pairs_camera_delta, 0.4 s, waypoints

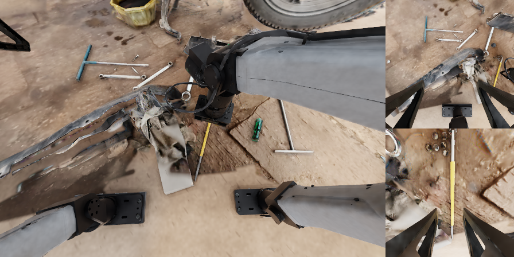R 56 -29 428, -3 30 95, 96 27 -5, 47. L -300 -121 174, -5 -13 99, 100 -4 4, 98. Camera 476, 2 -33 -94

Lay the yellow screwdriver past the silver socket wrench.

R: position x=+2 y=+10 z=+2 rotation rx=-2.1 ry=+0.9 rz=+0.0 grip=-1
